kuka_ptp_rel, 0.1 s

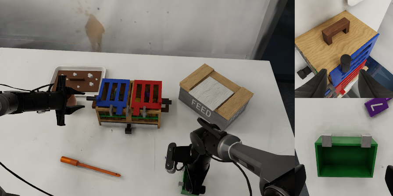R joints 26 82 -36 1 49 -53, 173 -186 68, 0 0 -100, 99 -11 0, 98. L joints 7 96 -47 -84 46 -1, 381 208 140, 55 -61 -57, 73 1 69, 38. Camera -152 -69 821, 63 5 -77, 8 -100 0

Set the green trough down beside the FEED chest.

R: GRIP(99.8)
L: PTP_REL {A1 0.12, A2 -0.04, A3 -0.03, A4 0.25, A5 0.12, A6 -0.26}
L: GRIP(38.1)
